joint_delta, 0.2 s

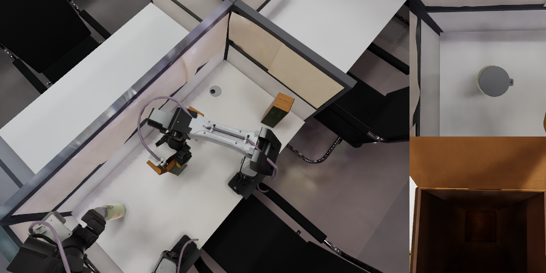R joints 20 90 80 -72 -28 -69, 258 -53 188, -5 48 -88, 100 4 -4, 66. L joints 13 77 98 -83 6 12, 278 281 317, 48 2 -88, 1 -100 -1, 94. Camera 75 -30 1009, 17 -19 -97, -74 -67 0

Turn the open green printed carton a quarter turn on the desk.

R498521521490471441497
